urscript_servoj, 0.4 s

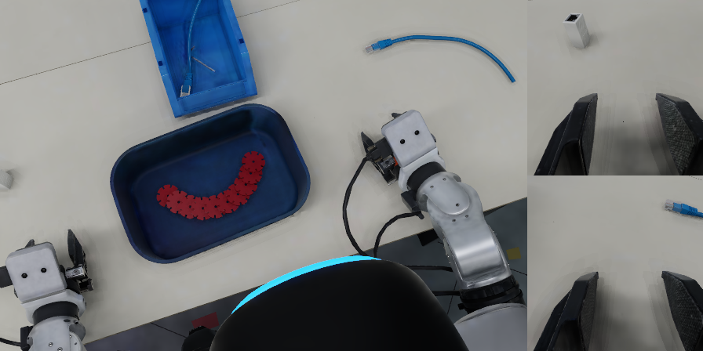R joints 10 -22 -8 -29 5 35 14, 284 -221 19, 88 7 -47, 19 -96 21, 47. L joints 13 20 15 -31 -12 36 -9, 272 248 30, 91 3 -42, -2 -99 -12, 43. Camera 75 26 693, 28 -10 -96, -32 -95 0
servoj([0.1795, -0.3775, -0.1345, -0.5079, 0.0806, 0.6144, 0.2500]) # right
rq_move(111) # right
servoj([0.2331, 0.3429, 0.2542, -0.5470, -0.2176, 0.6210, -0.1654]) # left
rq_move(123) # left

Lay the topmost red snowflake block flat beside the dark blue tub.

servoj([0.0773, -0.6550, -0.1158, -0.6528, 0.1136, 0.8087, 0.4624]) # right
rq_move(116) # right
servoj([0.1685, 0.6145, 0.2898, -0.6920, -0.2957, 0.9274, -0.3292]) # left
rq_move(133) # left
